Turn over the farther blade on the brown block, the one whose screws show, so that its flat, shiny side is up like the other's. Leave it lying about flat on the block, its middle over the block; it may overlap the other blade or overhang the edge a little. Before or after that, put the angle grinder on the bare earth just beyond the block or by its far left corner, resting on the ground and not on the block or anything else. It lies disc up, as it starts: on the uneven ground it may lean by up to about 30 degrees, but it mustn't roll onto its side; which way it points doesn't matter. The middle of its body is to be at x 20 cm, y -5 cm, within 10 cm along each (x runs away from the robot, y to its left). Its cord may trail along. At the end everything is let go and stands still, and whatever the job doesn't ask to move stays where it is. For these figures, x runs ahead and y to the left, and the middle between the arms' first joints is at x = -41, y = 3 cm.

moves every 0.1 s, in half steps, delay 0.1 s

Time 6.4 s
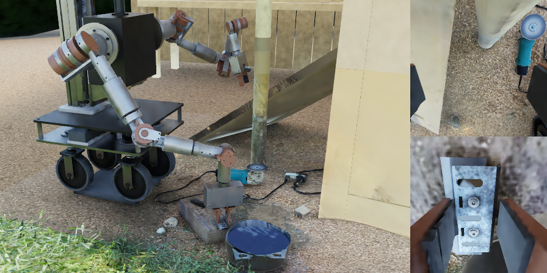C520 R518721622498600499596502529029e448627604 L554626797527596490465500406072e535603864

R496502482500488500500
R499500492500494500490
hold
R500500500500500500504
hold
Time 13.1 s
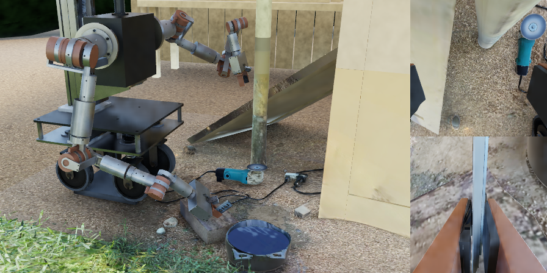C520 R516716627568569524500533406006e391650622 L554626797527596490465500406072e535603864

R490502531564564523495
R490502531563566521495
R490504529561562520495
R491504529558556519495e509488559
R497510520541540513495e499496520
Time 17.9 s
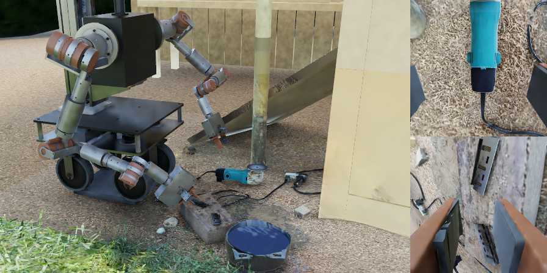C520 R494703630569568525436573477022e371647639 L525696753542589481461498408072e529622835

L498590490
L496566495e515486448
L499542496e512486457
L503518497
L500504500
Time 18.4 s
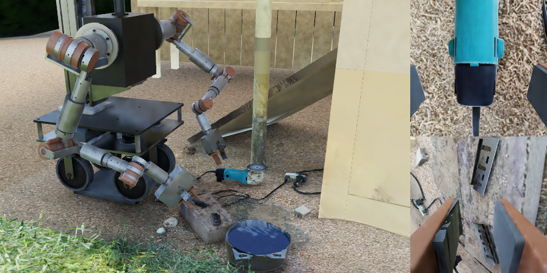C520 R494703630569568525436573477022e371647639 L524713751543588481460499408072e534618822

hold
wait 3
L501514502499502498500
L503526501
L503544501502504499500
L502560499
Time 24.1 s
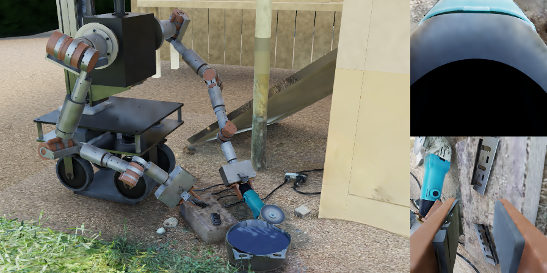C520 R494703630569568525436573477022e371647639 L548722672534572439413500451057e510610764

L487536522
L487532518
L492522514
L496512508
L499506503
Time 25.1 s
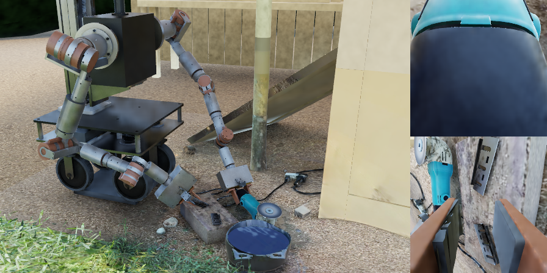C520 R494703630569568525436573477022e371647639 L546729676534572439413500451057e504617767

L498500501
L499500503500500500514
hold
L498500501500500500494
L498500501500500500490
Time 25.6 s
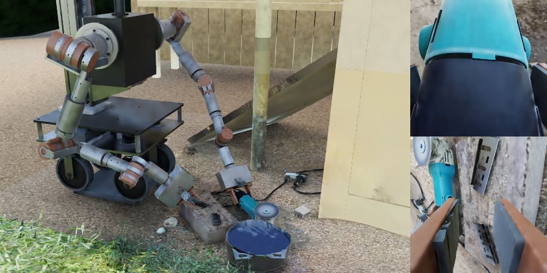C520 R494703630569568525436573477022e371647639 L545728675534571439413500451067e504617767

L499498503500500500504
L499496503
L498490505500500500506
L495482508
L489458517e579488563
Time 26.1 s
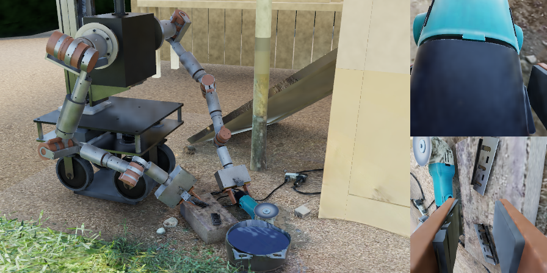C520 R494703630569568525436573477022e371647639 L543728676534572439412500452070e507617769

L486438525e592480575
L486412531
L485396535
L488398530495500498500
L490406525494500496500
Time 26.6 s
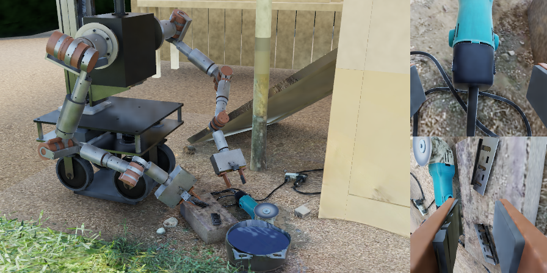C520 R494703630569568525436573477022e371647639 L538711686533574441413500451071e530609786

L499442509494500496500
L506472493494500496500
L505484492495500498500
L505486492495500498500
L505486492495500498500
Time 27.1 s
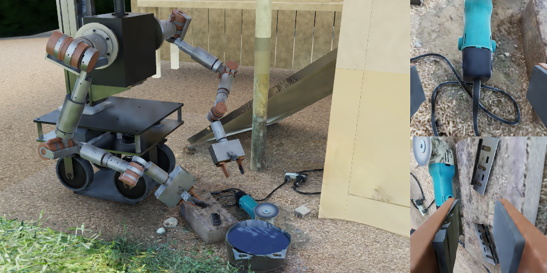C520 R494703630569568525436573477022e371647639 L536703689533573441413500451071e536604791

L505484490495500498500
L504490494
L503494497
hold
hold
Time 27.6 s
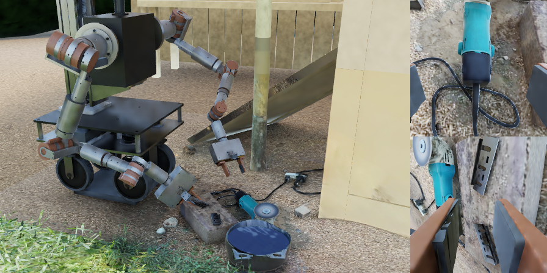C520 R494703630569568525436573477022e371647639 L537701688533572440412500452071e536604791

hold
hold
hold
hold
hold
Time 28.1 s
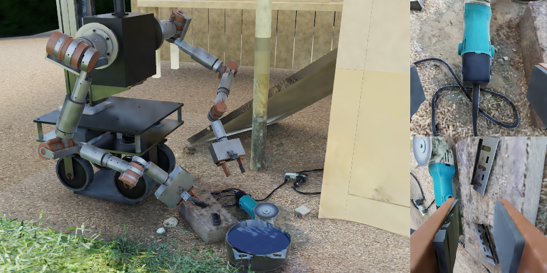C520 R494703630569568525436573477022e371647639 L537701688533572439413500452071e536604791

hold
hold
hold
hold
hold
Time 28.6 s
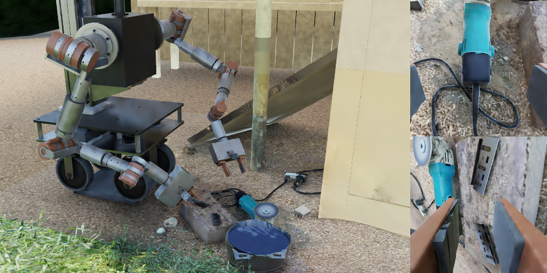C520 R494703630569568525436573477022e371647639 L537701688533572439413500452071e536604791

done
